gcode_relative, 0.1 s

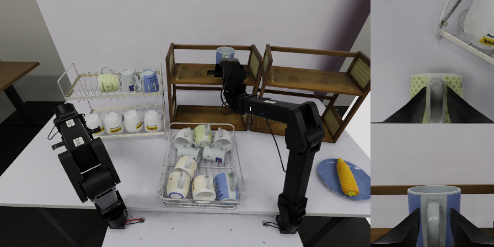R 511 -110 353, 96 -2 27, -2 -100 -2, 33. L 239 496 119, 45 37 -81, 63 -78 -1, 26. Camera -322 50 704, 76 2 -65, 2 -100 0

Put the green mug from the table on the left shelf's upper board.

T1 G91 G1 X0.0 Y0.0 Z0.0 A0.0 B0.0 C0.0 S33.9
T2 G91 G1 X0.3 Y0.6 Z-1.0 A-2.8 B3.3 C0.0 S26.6
